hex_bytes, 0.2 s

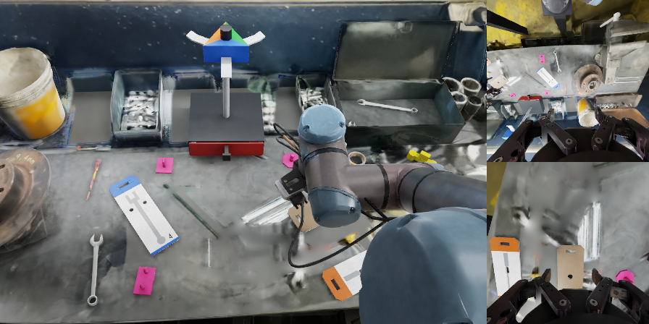R 191 804 474, 15 99 8, -48 0 88, 87. L -375 432 357, -1 89 45, -100 0 -1, 88. Camera 847, 3 81 59, 100 -3 0

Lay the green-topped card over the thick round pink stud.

813800879800800800008800800800800800800000
